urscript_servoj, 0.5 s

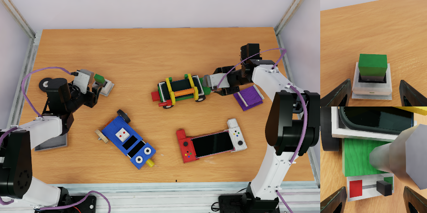R joints -2 121 85 -37 -30 -104, 455 -233 49, 26 49 -83, 89 20 40, 61. L joints -2 97 38 27 20 11, 428 240 91, 80 -36 -49, -41 -91 1, 53. Camera 0 -3 863, 40 -1 -92, -1 -100 1
servoj([-0.0396, 2.1040, 1.4873, -0.6531, -0.5287, -1.8207]) # right
rq_move(86) # right
servoj([-0.0309, 1.6941, 0.6714, 0.4771, 0.3502, 0.1926]) # left
rq_move(110) # left

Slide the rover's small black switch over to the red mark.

servoj([-0.0323, 2.1128, 1.4588, -0.6207, -0.5176, -1.8052]) # right
rq_move(112) # right
rq_move(112) # left
